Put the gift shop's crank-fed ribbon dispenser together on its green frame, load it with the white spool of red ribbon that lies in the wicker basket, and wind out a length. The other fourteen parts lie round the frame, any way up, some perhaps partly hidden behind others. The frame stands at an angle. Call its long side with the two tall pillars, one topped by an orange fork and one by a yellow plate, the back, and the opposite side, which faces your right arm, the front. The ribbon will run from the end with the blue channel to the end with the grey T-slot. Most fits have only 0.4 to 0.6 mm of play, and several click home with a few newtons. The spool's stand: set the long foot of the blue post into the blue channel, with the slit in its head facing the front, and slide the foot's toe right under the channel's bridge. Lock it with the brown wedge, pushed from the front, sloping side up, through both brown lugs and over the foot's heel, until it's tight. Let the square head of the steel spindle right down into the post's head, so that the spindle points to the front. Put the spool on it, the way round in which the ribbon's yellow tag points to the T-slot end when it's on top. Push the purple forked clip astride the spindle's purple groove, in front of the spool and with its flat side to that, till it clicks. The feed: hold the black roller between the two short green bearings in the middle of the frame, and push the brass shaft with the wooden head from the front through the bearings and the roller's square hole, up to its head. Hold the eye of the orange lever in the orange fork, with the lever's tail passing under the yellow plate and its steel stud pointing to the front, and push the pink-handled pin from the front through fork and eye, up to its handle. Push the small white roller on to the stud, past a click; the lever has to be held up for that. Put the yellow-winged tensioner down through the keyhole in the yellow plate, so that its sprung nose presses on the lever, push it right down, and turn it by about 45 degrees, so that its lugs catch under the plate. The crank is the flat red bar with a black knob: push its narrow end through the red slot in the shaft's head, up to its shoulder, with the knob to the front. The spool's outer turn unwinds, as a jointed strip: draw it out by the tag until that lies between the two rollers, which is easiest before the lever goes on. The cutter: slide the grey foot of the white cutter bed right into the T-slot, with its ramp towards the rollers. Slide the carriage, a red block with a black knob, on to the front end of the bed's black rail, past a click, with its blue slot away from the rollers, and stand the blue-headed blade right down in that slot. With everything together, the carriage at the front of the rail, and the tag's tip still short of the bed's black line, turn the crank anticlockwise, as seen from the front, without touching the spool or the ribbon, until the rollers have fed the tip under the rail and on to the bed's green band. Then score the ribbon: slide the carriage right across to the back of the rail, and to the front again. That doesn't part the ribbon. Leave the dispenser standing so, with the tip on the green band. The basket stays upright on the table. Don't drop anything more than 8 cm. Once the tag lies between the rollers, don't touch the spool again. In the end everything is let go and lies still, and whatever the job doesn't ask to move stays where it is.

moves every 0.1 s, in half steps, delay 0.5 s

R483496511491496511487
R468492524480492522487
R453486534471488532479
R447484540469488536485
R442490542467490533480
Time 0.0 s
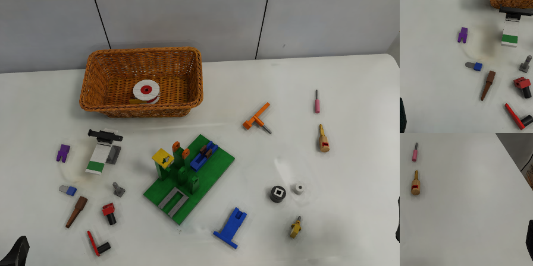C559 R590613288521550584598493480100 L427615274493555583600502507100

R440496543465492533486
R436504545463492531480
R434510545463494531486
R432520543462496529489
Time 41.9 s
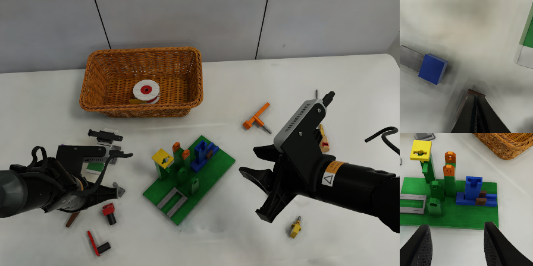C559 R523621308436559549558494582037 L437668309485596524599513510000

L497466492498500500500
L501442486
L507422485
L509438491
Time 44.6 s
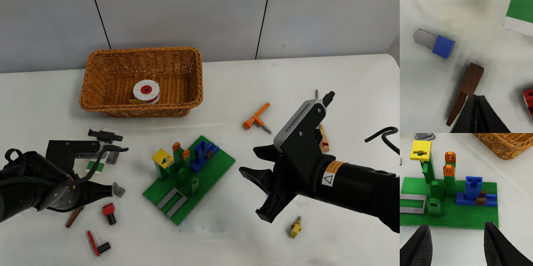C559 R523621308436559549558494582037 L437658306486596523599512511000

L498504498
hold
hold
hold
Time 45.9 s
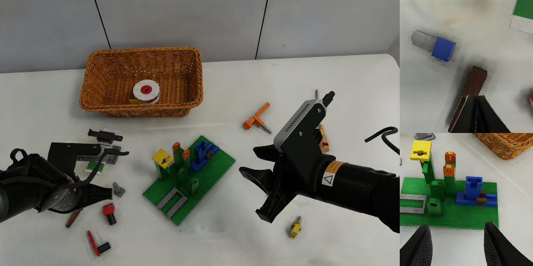C559 R523621308436559549558494582037 L436661306486596522599513509000

L498512504
L498514504
L498512504
L500510502
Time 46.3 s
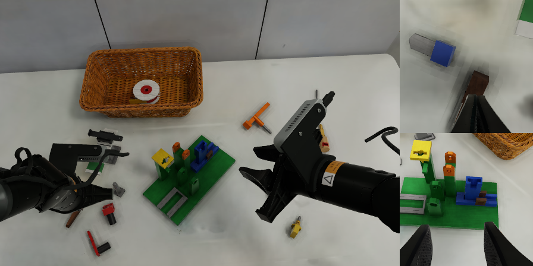C559 R523621308436559549558494582037 L436663307486596522599513509000

L500508502
L500508500
L500510500
L500510500
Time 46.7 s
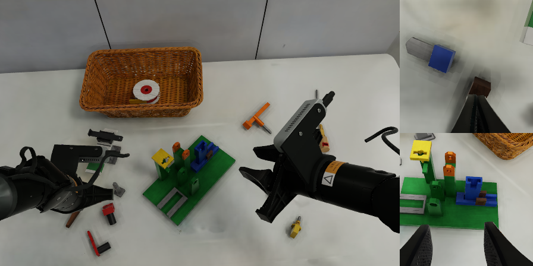C559 R523621308436559549558494582037 L436666308486596522599513509000

L500510500
L500506500
hold
hold
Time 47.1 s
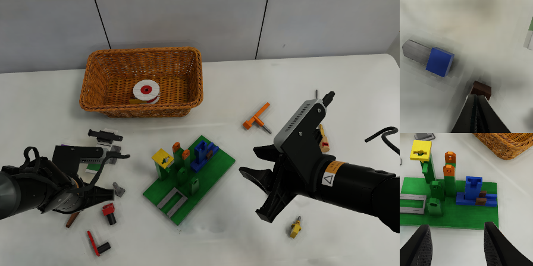C559 R523621308436559549558494582037 L436667308486596523599513509000

hold
L500500500500500500500
hold
hold
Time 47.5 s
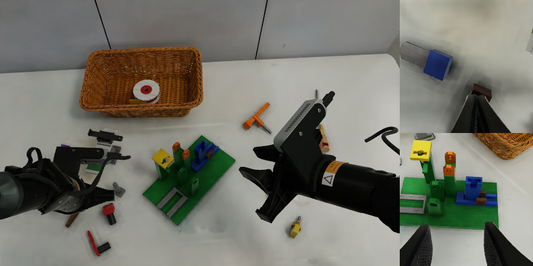C559 R523621308436559549558494582037 L436668308486596523599513509000

hold
L500502500
L500504498
L508504501
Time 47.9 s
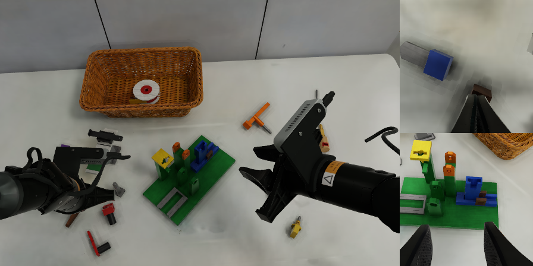C559 R523621308436559549558494582037 L436668308486596523599513509000

L518504501
L518504503
L522504504
L516504503
L512504501
L506498500
L502494498
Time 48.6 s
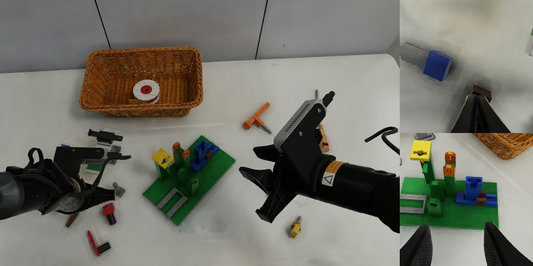C559 R523621308436559549558494582037 L436668309485596524599513509000

L498480496498498500500
L496466494
L501440490
L507418487
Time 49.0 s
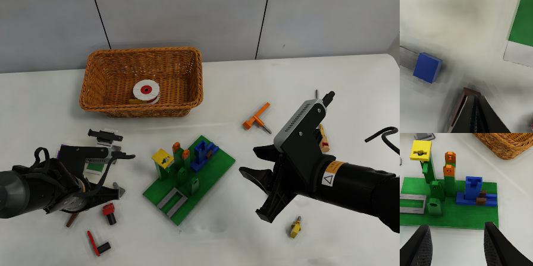C559 R523621308436559549558494582037 L438668309485596524599513509000

L509436491
L506462494
L504482498
L504486502
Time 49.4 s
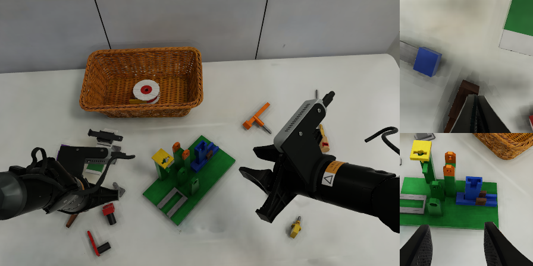C559 R523621308436559549558494582037 L438666308486596523599513509000

L506486504
L506486506
L504488504
L502494502
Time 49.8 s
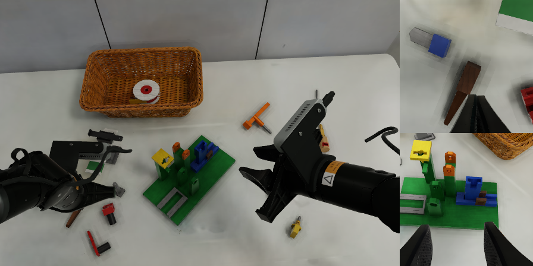C559 R523621308436559549558494582037 L438659306485596522599513510000

hold
hold
hold
L496504500
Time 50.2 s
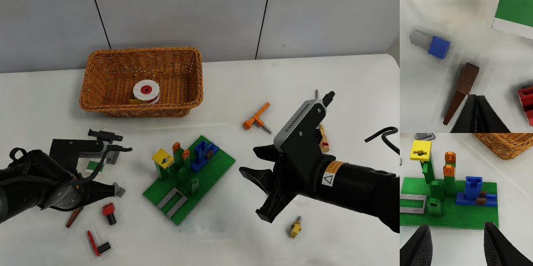C559 R523621308436559549558494582037 L439658307485596523599513510000

L492508499
L488514499
L486518497
L488520495
L492516497
L494514498
L494510498
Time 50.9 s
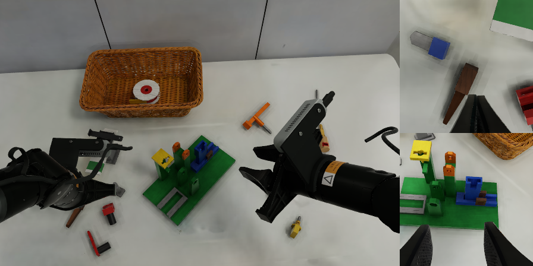C559 R523621308436559549558494582037 L439657307485596523599513510000

L494510498
L496510498
L496510498
L496508498
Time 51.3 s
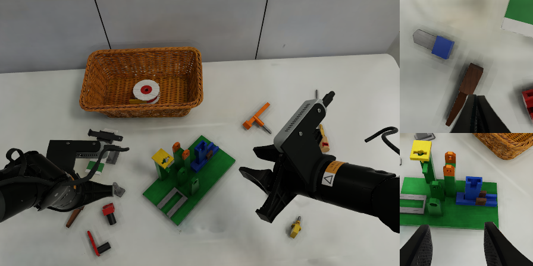C559 R523621308436559549558494582037 L437658306486596523599512511000

L498506498
hold
hold
hold
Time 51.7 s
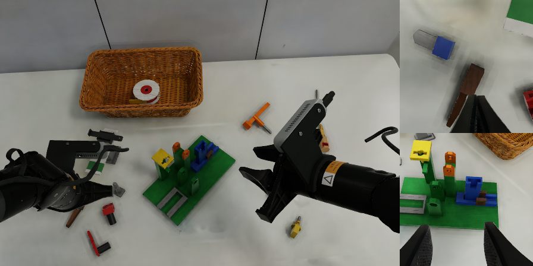C559 R523621308436559549558494582037 L437659306486596523599512511000

hold
L498506502
L498510504
L498510504
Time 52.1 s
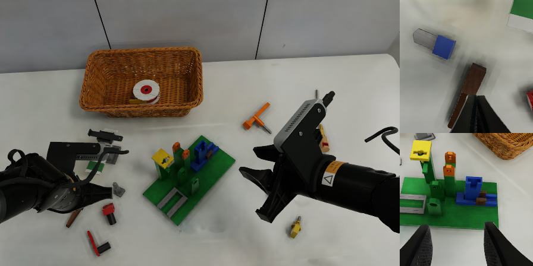C559 R523621308436559549558494582037 L437660306485596523599513510000

L498512504
L498514506
L498512504
L498512504
L498514506
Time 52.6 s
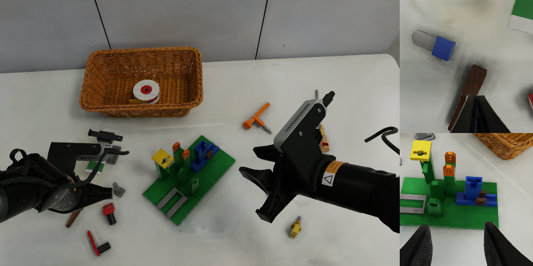C559 R523621308436559549558494582037 L437661306485596523599513509000

L498512506
L498512506
L498512504
L498510504
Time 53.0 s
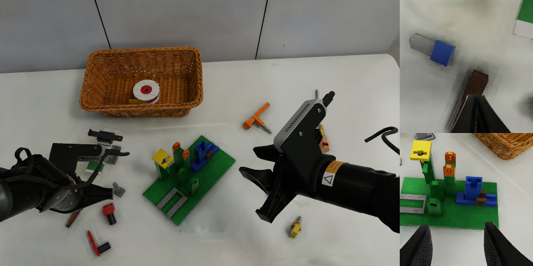C559 R523621308436559549558494582037 L436663307485596523599513509000

L500508502
L500508502
L500510500
L500510500
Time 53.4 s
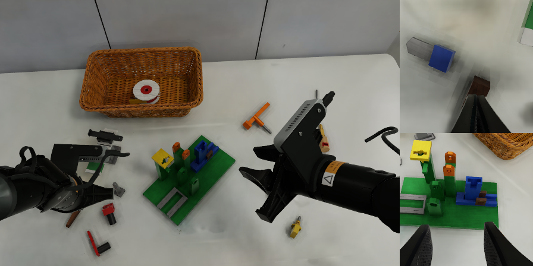C559 R523621308436559549558494582037 L436665308485596523599513509000

L500510500
L500510500
L500508500
L500504500
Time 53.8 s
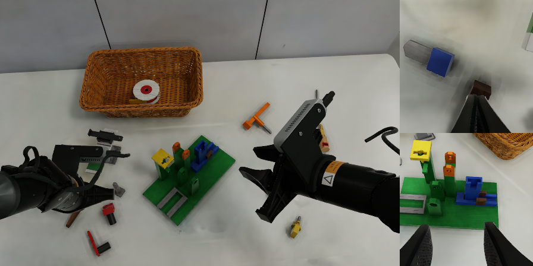C559 R523621308436559549558494582037 L436667308485596523599513509000

L500500500500500500500
hold
hold
hold
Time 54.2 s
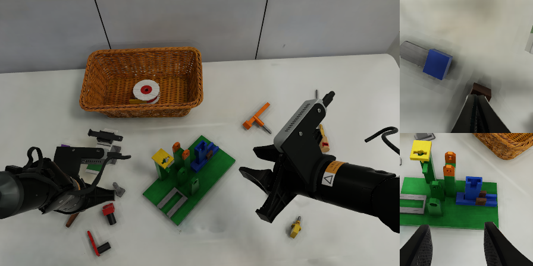C559 R523621308436559549558494582037 L436668308485596523599513509000

L500502500
L500504498
L508504499
L516504497
L518504497
L520504496
L514504497
L506502498
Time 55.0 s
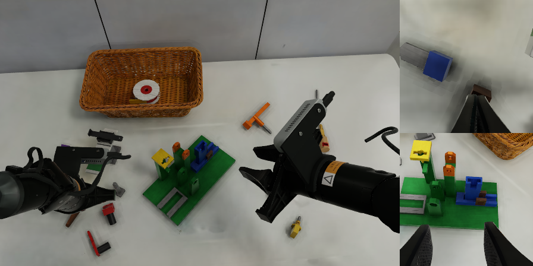C559 R523621308436559549558494582037 L436668309485596523599513509000

L500498498
L496494498
L494480496498498500500
L494466496
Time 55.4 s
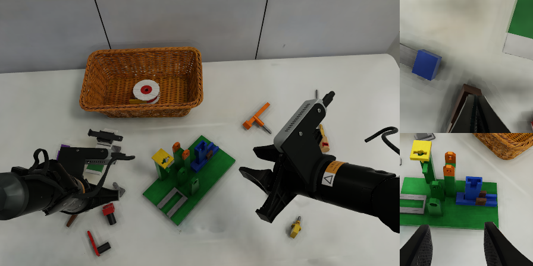C559 R523621308436559549558494582037 L438668308486596524599512509000

L501440490
L507422487
L505440490
L505466492
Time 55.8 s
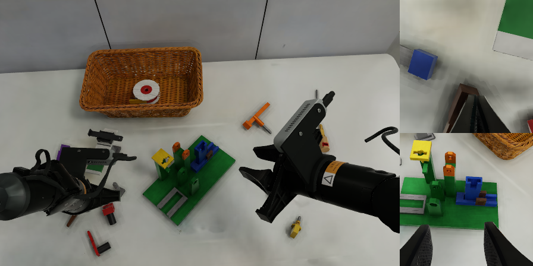C559 R523621308436559549558494582037 L439668308486596524599512508000

L504484496
L504488500
L504488504
L504490504
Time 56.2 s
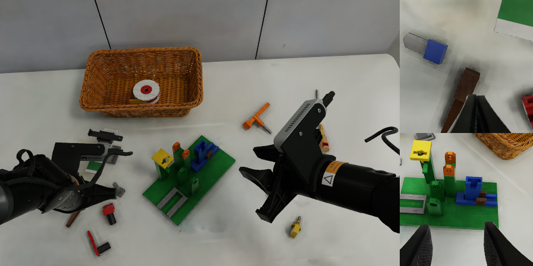C559 R523621308436559549558494582037 L438660306486596523599512509000

L504492502
L502494500
hold
hold
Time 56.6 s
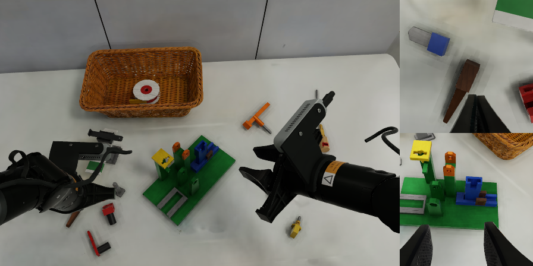C559 R523621308436559549558494582037 L438658306486596523599513509000

hold
hold
L496506502
L492510503
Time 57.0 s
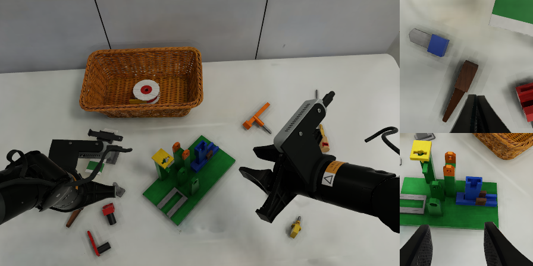C559 R523621308436559549558494582037 L439657306486596523599512509000

L490514503498498500500
L488518501
L490520501
L494516502
L496514500
L496512498
L496510496
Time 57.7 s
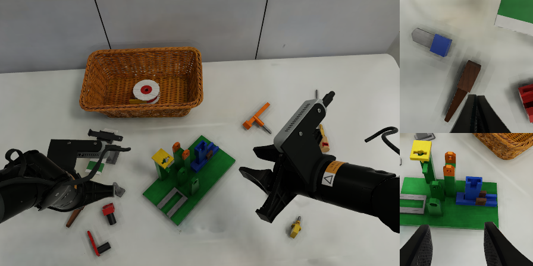C559 R523621308436559549558494582037 L438658306486596522599512510000

L496510496
L496510496
L496508498
L498506500
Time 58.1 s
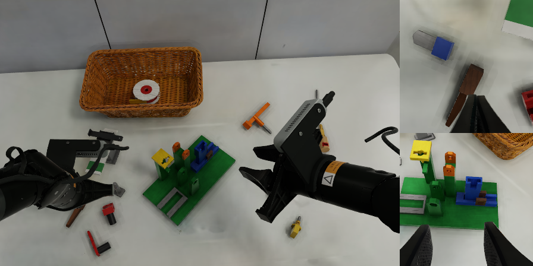C559 R523621308436559549558494582037 L437658307486596522599512511000

hold
hold
hold
hold
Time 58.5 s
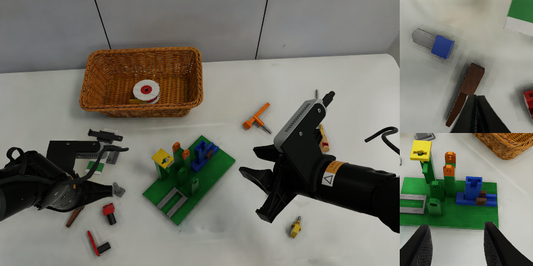C559 R523621308436559549558494582037 L437659306486597522599512511000

L498506502
L498510504
L498512504
L498514504
